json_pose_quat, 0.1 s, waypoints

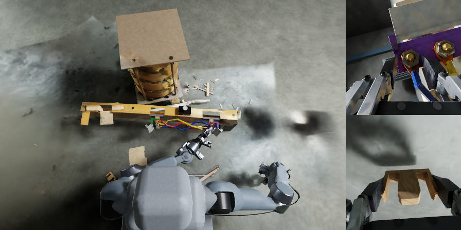R 79 -768 49, -19 -19 -96, 72 -70 0, 72. L 430 -315 345, 72 -68 -17, 2 26 -96, 39. Camera 57 -22 1546, 36 -2 -93, -2 -100 1
{"right": {"position": [0.079, -0.768, 0.049], "rotation": [0.051, 0.913, 0.386, -0.124], "gripper": 0.072}, "left": {"position": [0.430, -0.315, 0.345], "rotation": [0.315, -0.227, 0.730, -0.563], "gripper": 0.039}}

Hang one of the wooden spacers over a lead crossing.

{"right": {"position": [0.079, -0.767, 0.049], "rotation": [0.053, 0.912, 0.387, -0.126], "gripper": 0.058}, "left": {"position": [0.423, -0.306, 0.347], "rotation": [0.317, -0.232, 0.726, -0.564], "gripper": 0.040}}
